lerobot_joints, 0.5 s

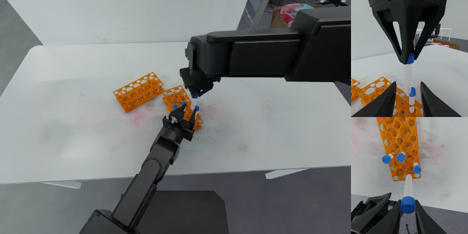R joints -74 18 97 -97 -94 -64 67, 537 -47 218, 0 0 -100, 26 -97 0, 20. L joints -7 0 -28 94 -3 -1 1, 501 -28 181, 88 -47 -1, -47 -88 0, 36. Torso joints 20. Base. Camera 221 24 623, 49 -1 -87, 0 -100 1
{"right_j1.pos": -73.8, "right_j2.pos": 18.4, "right_j3.pos": 96.7, "right_j4.pos": -96.7, "right_j5.pos": -93.6, "right_j6.pos": -63.7, "right_j7.pos": 67.1, "right_grip.pos": 20, "left_j1.pos": -6.5, "left_j2.pos": 0.1, "left_j3.pos": -27.6, "left_j4.pos": 94.3, "left_j5.pos": -3.3, "left_j6.pos": -0.7, "left_j7.pos": 1.0, "left_grip.pos": 36, "t1.pos": 20.0, "forward.pos": 0.0, "left.pos": 0.0, "turn_left.pos": 0.0}

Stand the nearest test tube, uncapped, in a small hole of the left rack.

{"right_j1.pos": -73.8, "right_j2.pos": 18.4, "right_j3.pos": 96.7, "right_j4.pos": -96.7, "right_j5.pos": -93.6, "right_j6.pos": -63.7, "right_j7.pos": 67.1, "right_grip.pos": 0, "left_j1.pos": -1.7, "left_j2.pos": 1.2, "left_j3.pos": -27.6, "left_j4.pos": 90.6, "left_j5.pos": -3.0, "left_j6.pos": -0.7, "left_j7.pos": -0.1, "left_grip.pos": 37, "t1.pos": 20.0, "forward.pos": -0.2, "left.pos": 0.0, "turn_left.pos": 0.0}
